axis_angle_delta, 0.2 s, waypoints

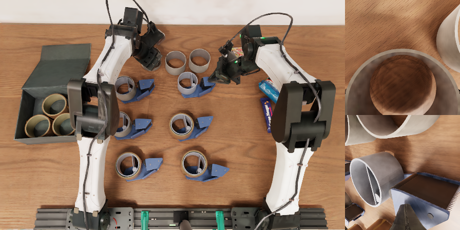R 466 -111 65, 5 63 -77, -8 -77 -64, 0. L 570 113 48, 34 -29 -90, -67 -74 -1, 80. Camera 77 38 777, 33 -1 -94, -1 -100 1

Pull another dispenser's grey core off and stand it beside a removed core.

right position: -0.6 -0.1 -1.4; rotation: -0.56 0.81 0.16 2.5; gripper: 0.0
left position: -0.5 -0.3 -0.7; rotation: -0.48 0.52 -0.71 2.1; gripper: 6.3
